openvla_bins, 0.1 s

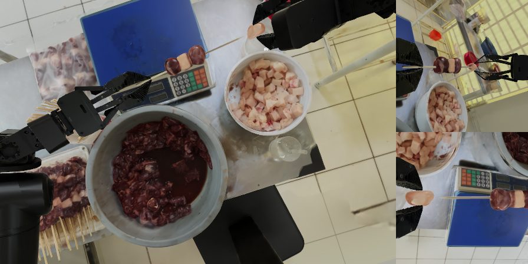R 131 -218 461, -39 -20 90, -39 -85 -36, 26. L -110 -107 459, 78 -51 37, 39 85 35, 3. Camera 735, -2 -7 -100

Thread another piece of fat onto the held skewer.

126 129 127 128 128 128 58 128 128 128 128 128 128 0
